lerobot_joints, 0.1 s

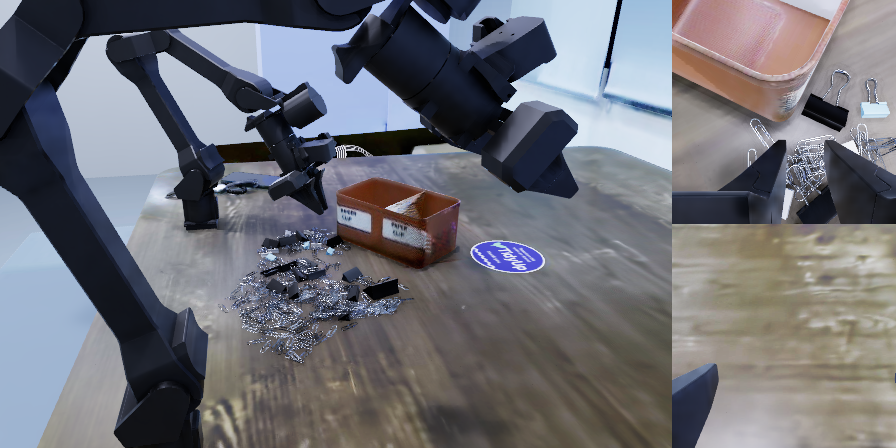R joints 0 70 75 -43 -1 0, 358 -307 291, 78 2 -62, 1 -100 -1, 86. L joints -24 61 30 -28 2 3, 234 201 66, 47 -24 -85, -46 -89 0, 19. Camera 101 -724 435, 16 90 -40, 98 -18 0
{"right_j1.pos": 0.1, "right_j2.pos": 70.1, "right_j3.pos": 74.5, "right_j4.pos": -42.7, "right_j5.pos": -0.8, "right_j6.pos": 0.2, "right_grip.pos": 100, "left_j1.pos": -23.8, "left_j2.pos": 61.2, "left_j3.pos": 30.4, "left_j4.pos": -27.8, "left_j5.pos": 1.9, "left_j6.pos": 3.4, "left_grip.pos": 22}

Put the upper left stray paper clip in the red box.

{"right_j1.pos": 0.1, "right_j2.pos": 70.1, "right_j3.pos": 74.5, "right_j4.pos": -42.7, "right_j5.pos": -0.8, "right_j6.pos": 0.2, "right_grip.pos": 100, "left_j1.pos": -13.4, "left_j2.pos": 61.8, "left_j3.pos": 23.0, "left_j4.pos": -18.1, "left_j5.pos": 6.8, "left_j6.pos": 10.5, "left_grip.pos": 22}
